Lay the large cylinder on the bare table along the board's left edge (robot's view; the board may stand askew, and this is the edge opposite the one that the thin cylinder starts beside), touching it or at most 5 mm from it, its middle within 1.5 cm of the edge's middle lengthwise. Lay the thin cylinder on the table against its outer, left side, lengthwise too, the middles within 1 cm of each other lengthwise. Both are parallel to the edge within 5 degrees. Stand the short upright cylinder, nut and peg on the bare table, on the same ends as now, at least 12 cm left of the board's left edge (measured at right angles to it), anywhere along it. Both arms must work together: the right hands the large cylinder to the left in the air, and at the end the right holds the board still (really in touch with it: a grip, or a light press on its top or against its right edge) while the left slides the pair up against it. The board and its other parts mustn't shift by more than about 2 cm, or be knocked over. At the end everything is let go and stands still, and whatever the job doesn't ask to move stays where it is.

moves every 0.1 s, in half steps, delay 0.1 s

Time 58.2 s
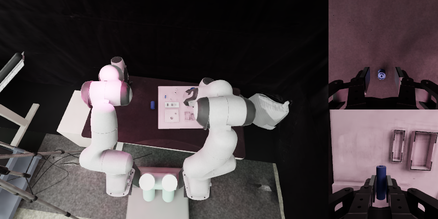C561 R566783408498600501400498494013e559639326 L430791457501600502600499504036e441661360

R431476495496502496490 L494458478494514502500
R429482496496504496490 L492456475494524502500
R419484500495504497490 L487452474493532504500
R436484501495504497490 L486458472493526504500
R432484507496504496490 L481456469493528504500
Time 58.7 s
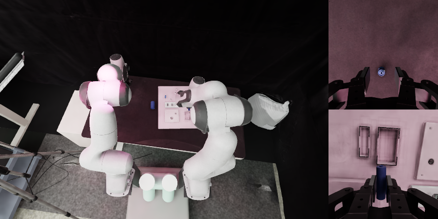C561 R551781408497600501400497494013e556638325 L430785458501600503600499492036e441659358

R428486513496504496490 L475454466493530504500
R418488514495504494490 L471452464494534502500
R434490513495502494490 L475458463494528502500
R431494516495502494490 L471462461494528502500
R431496519496502493490 L468464458493530504500
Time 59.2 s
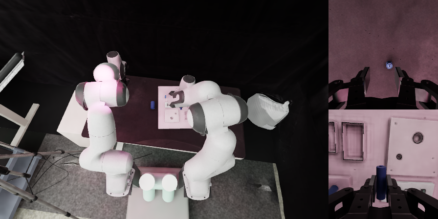C561 R537780410497600501400497494013e552639325 L425779457501600503597500475036e439656355

R422498521496504493490 L464466457493534504500
R437498519496504493490 L470470460494528502500
R432498520496504493490 L467474460494530502500
R429498520496504493490 L466476458494532502500
R421498522495504491490 L459476456493536504500
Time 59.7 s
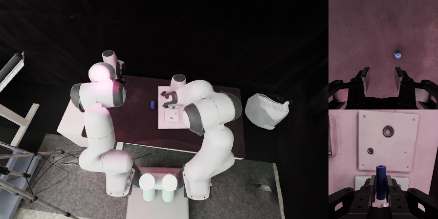C561 R522780412496600501400496495013e548640327 L420776455501600503591500458036e436653353

R437498519495502491490 L467480460493528504500
R432498523496502493490 L466480458493528504500
R429498523496504493490 L466482458494530502500
R421498525496504493490 L461484457494534502500
R436498522498504491490e454520514 L467486460494528502500
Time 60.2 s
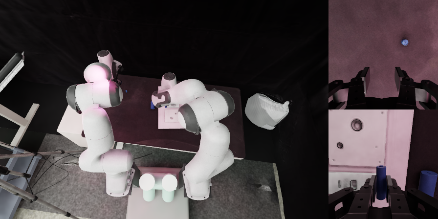C561 R508780414496600500400496495013e543643330 L413774453501600503582501443036e433652351

R432498523498504491490e448522514 L464486460494530502500
R428498524498504491490 L464488460494532502500
R416496526496506493490 L460488458494536502500
R433496524496506496490 L467488460494528502500
R432502526496506496490 L465488461494528502500
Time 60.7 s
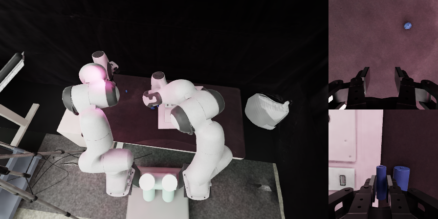C561 R493780416498600501400498495013e535646332 L406774450501600502570501429036e430651350

R428508527496506496490e437536513 L465488461496532504500
R418514528498506494490e427544511 L463490461496536504500
R432510523498506494490 L470490463496528504500
R436524522498504494490 L468490464496530504500
R451532523498506494490 L469490466496534504500
